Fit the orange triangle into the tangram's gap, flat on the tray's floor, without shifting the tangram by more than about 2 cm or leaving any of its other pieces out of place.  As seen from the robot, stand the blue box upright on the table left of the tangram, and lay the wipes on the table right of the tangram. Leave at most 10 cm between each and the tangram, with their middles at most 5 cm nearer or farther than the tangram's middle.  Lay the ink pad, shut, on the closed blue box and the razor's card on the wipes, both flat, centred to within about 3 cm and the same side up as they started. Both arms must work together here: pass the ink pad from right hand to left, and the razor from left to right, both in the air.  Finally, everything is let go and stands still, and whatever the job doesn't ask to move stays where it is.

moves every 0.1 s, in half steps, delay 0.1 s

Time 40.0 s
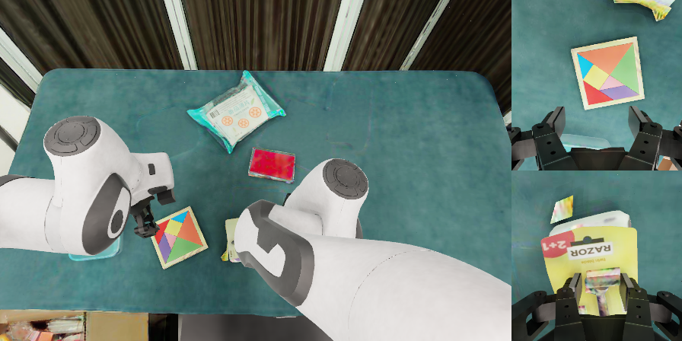C566 R513695297480598500501500400038e541549221 L441677304501600500528500404064e432544210

hold
hold
hold
hold
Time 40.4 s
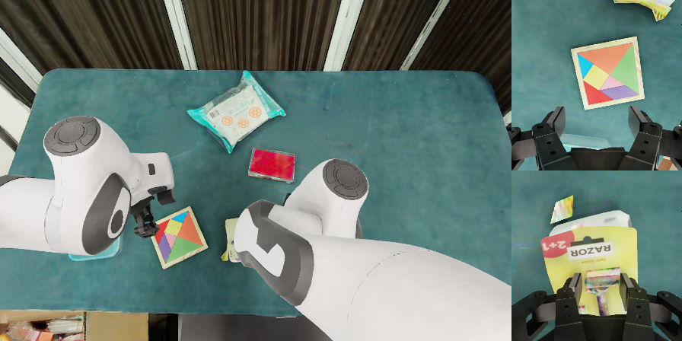C566 R513695298480598500500500400038e541550221 L441677304501600500528500404064e432544210

hold
R500508500
R500516500
R501520502
R501518504
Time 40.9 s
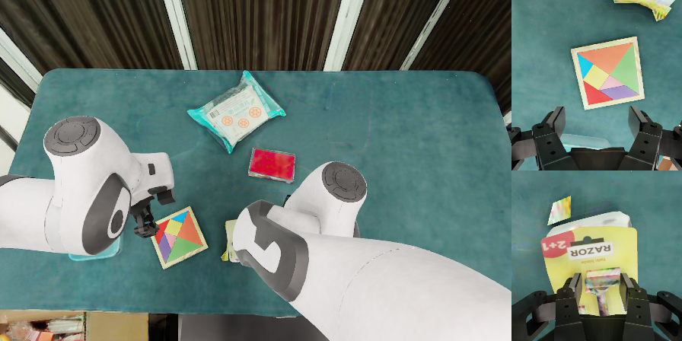C566 R513698297480598500501500400038e539550223 L441677304501600500528500404064e432544210

R501512502
R501512502
R500508500
R501506502
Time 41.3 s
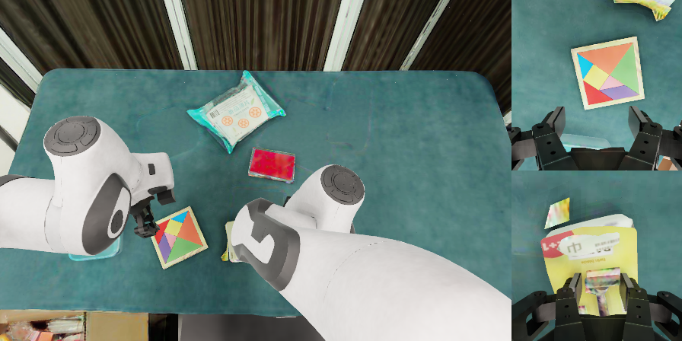C566 R513700297480598500501500400038e537552225 L441677304501600500528500404064e432544210

hold
hold
R500500500501498502526
R500500500501498502526
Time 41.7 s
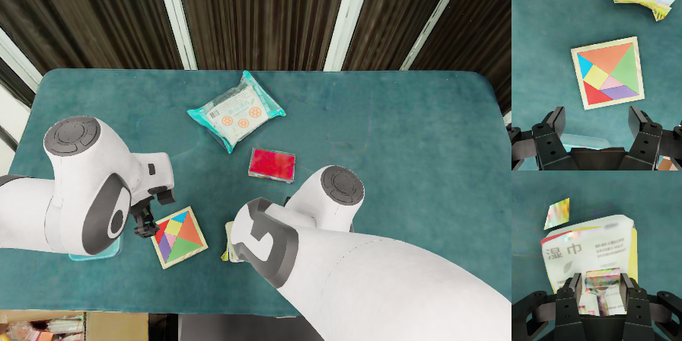C566 R513700298479598500501500400038e537552225 L441677304501600500528500404064e432544210

R500500500500500500526
R500500500500500500519
R504476501500500500510
R511454501
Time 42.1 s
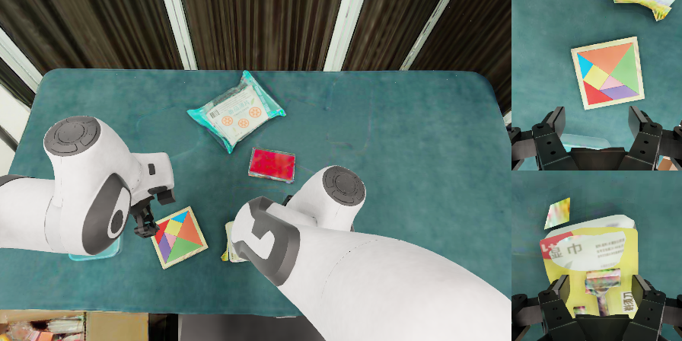C566 R513699298479598501501501400064e538551224 L441677304501600500528500404064e432544210

R504446520499504498521
R497460537498508494521
R489488556497508491517
R488500561497510491509
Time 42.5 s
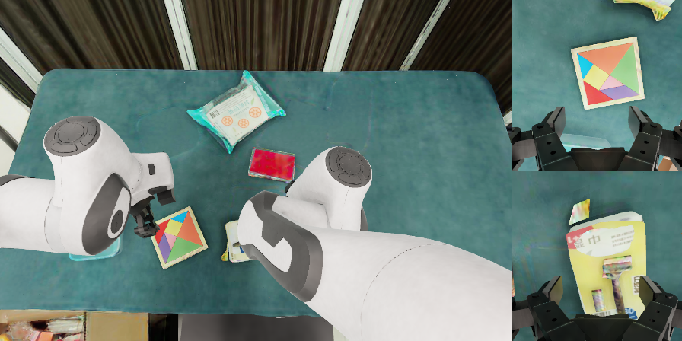C566 R513691305482598501497501400084e541550223 L441677304501600500528500404064e432544210

R493502563499510492500
R493498563499510492500
R491498562497510492500
R492500564497510492500
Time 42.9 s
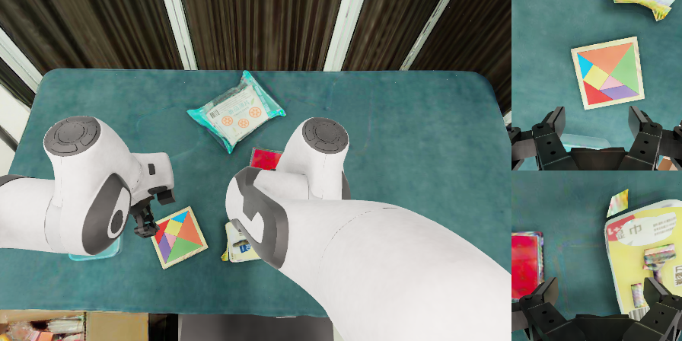C566 R511691318487599502489501401085e534555229 L441677304501600500528500404064e432544210

R492502564497510492500
R493502563497510492500
R493504563497510491500
R492504564497510491500
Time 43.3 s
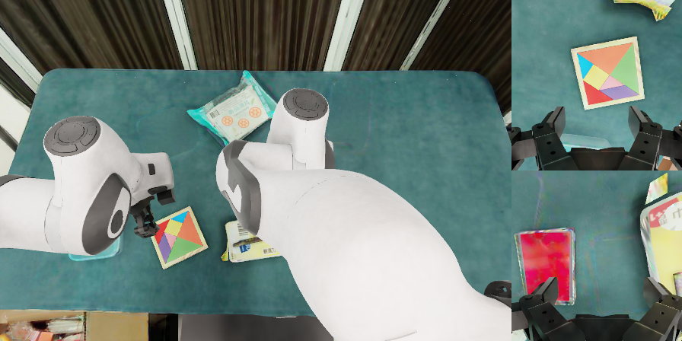C566 R508692333493600502481500402085e527561236 L441677304501600500528500404064e432544210

R495502537498506494500
R498500532499506496500
R500500532499506496500
R495502542498506494500
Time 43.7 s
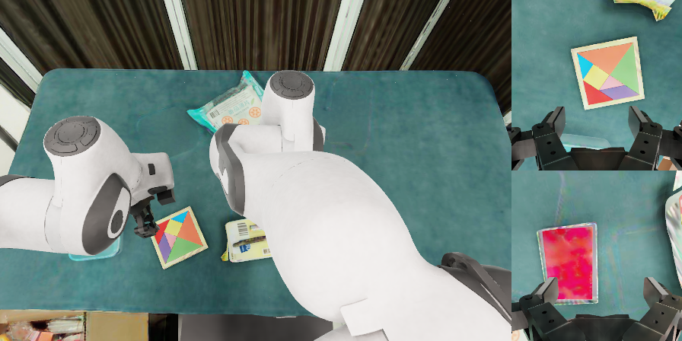C566 R507693340495600502477501403085e524566240 L441677304501600500528500404064e432544210

R497502524498504494500
R501500516
R501498516499504498500
R501500521497504497500
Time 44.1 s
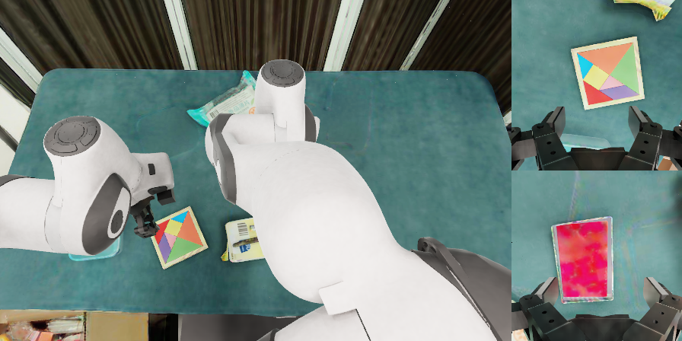C566 R506693345498600501475501403085e522570244 L441677304501600500528500404064e432544210

R500500519
R499498517499504496500
R501498515
R500500513
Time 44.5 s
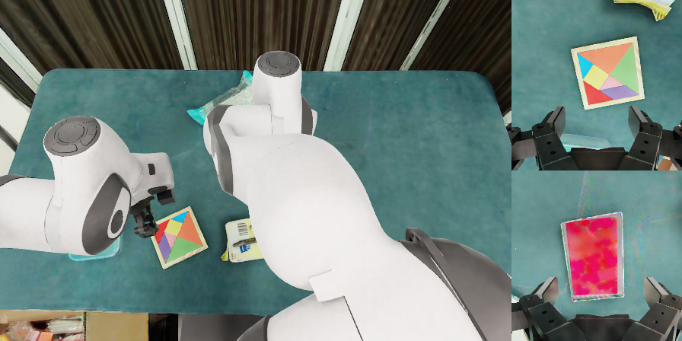C566 R506694348499600500473500404085e521572246 L441677304501600500528500404064e432544210

R502500512
R503498508
hold
hold
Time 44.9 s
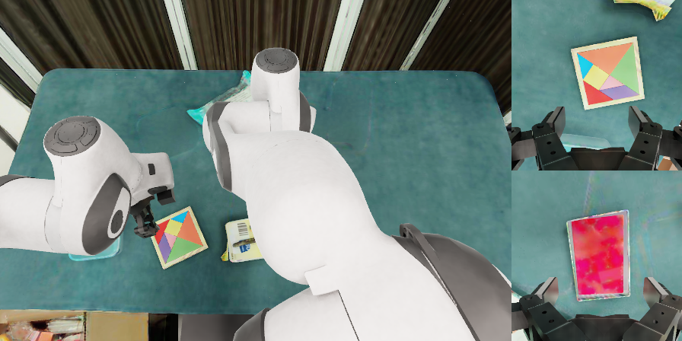C566 R506694350499600500473500404085e521574247 L441677304501600500528500404064e432544210

hold
hold
hold
hold
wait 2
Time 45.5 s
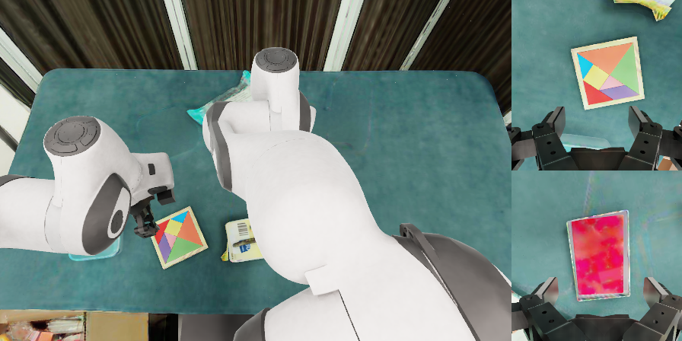C566 R506694350500600500473500404085e522574248 L441677304501600500528500404064e432544210

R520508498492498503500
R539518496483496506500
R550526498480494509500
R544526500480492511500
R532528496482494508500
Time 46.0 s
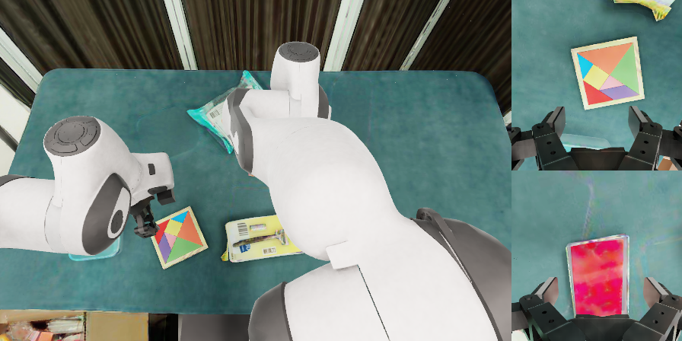C566 R516698348496599486477486404085e526577253 L441677304501600500528500404064e432544210

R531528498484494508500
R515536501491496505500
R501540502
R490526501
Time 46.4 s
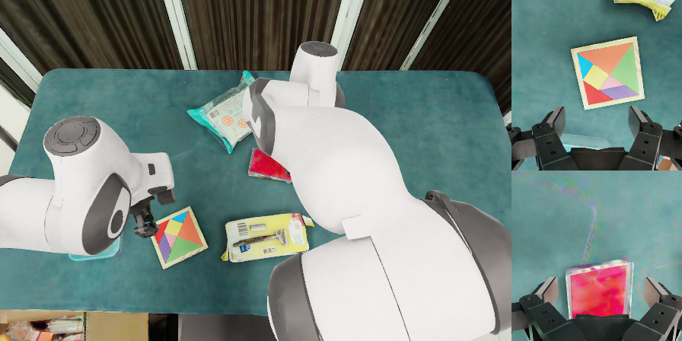C566 R520706348493597478480477405085e528582258 L441677304501600500528500404064e432544210

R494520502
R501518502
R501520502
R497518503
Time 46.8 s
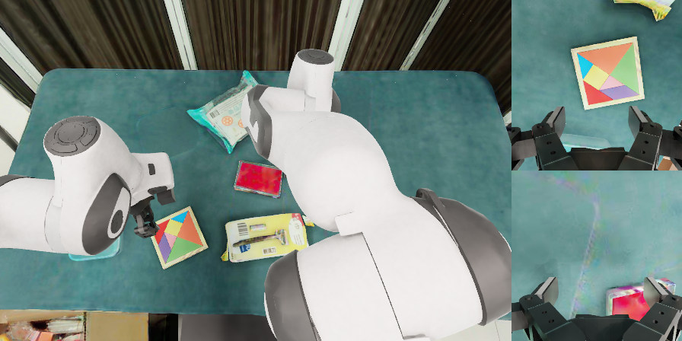C566 R520709347493597478480477405085e528584259 L441677304501600500528500404064e432544210

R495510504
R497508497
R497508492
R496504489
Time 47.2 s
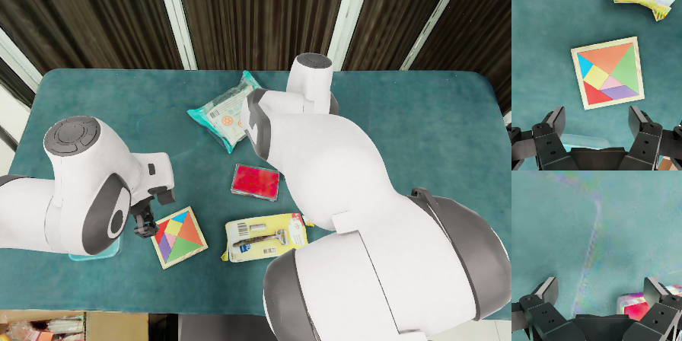C566 R520711347493597478480477405085e528584259 L441677304501600500528500404064e432544210

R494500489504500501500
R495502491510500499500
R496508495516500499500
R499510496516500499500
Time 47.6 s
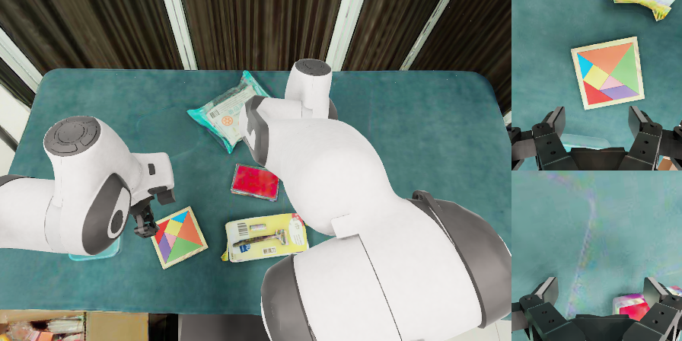C566 R519711346494599485479484404085e527582258 L441677304501600500528500404064e432544210

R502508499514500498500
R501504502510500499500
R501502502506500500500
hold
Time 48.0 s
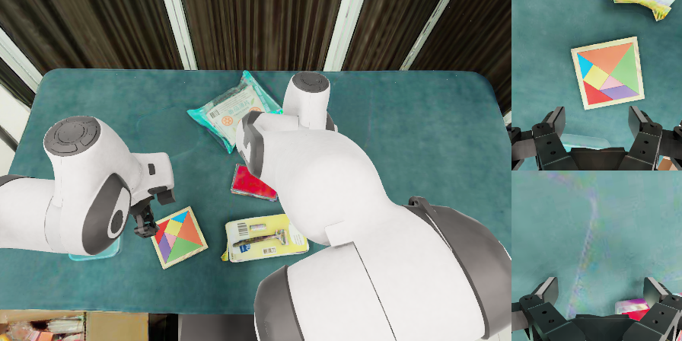C566 R519712346495600492479491403085e526580256 L441677304501600500528500404064e432544210

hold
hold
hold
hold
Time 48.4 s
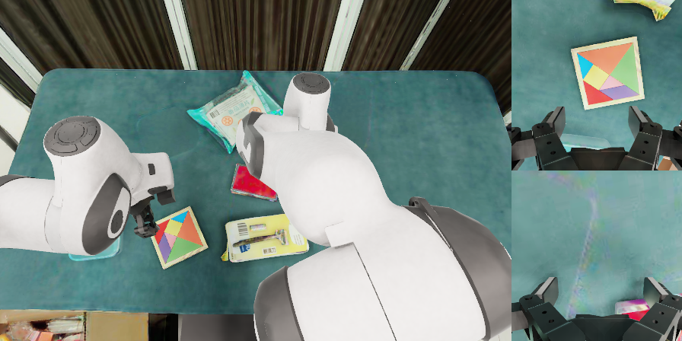C566 R519712346495600492479491403085e526580255 L441677304501600500528500404064e432544210

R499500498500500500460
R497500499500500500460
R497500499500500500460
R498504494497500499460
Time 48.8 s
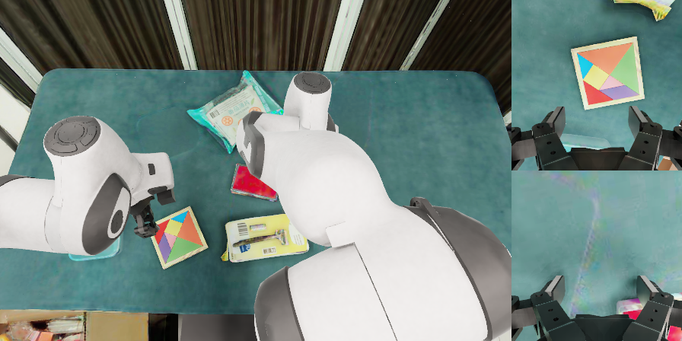C566 R519711347495600493479492402063e526580255 L441677304501600500528500404064e432544210

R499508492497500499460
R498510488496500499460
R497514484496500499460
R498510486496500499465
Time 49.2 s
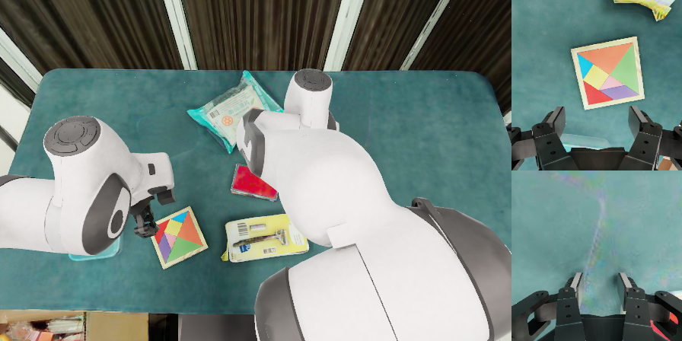C566 R520710348495600494479493402026e526579255 L441677304501600500528500404064e432544210

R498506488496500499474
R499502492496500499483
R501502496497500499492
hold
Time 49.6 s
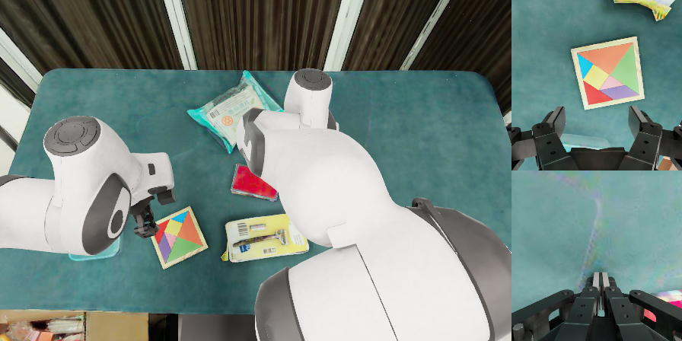C566 R519710347495600493480492402001e526579255 L441677304501600500528500404064e432544210

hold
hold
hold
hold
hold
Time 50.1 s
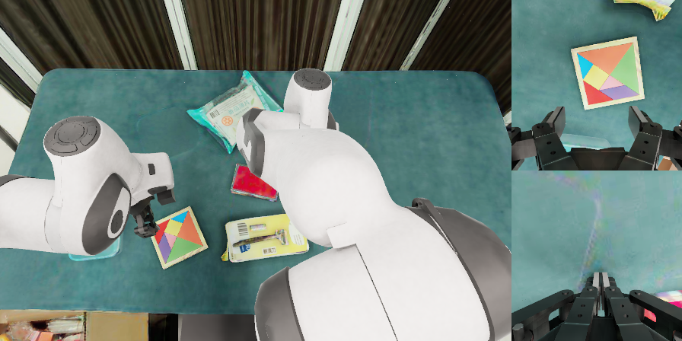C566 R519710347495600492480492402001e526578254 L441677304501600500528500404064e432544210

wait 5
R500472500
R500444500
R486438484494502502540
R476456466491504503540
R472488459488506502540
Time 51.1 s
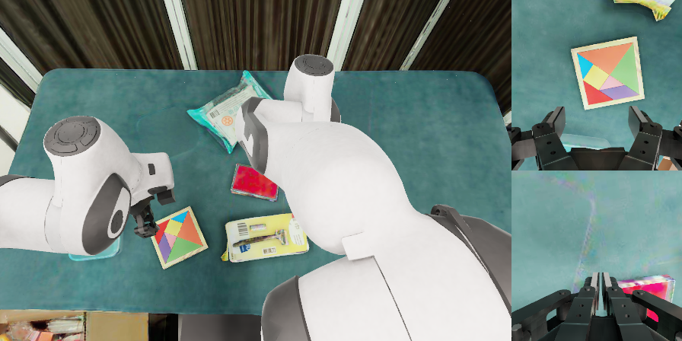C566 R517701344494599489478488403013e527574252 L441677304501600500528500404064e432544210

R475496464491506503540
R480494471492504503540
R489494485497502503540
R487496485497502503540
